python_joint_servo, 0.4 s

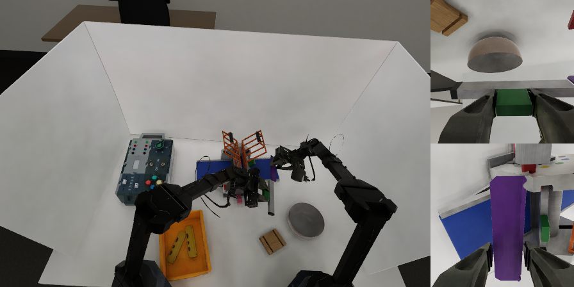R joints -3 25 2 38 63 163, 472 -199 167, 10 56 -82, 3 82 56, 30. L joints -40 24 7 -61 43 -81, 322 -144 176, -4 -74 -68, 99 -11 6, 32. Camera -73 63 980, 62 1 -78, 5 -100 3
right.servo_j([-0.052, 0.441, 0.029, 0.670, 1.108, 2.840])
right.gripper.move(0.030)
left.servo_j([-0.703, 0.420, 0.127, -1.057, 0.744, -1.418])
left.gripper.move(0.032)

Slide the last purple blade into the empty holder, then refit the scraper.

right.servo_j([-0.059, 0.423, 0.062, 0.688, 1.095, 2.801])
right.gripper.move(0.000)
left.gripper.move(0.000)
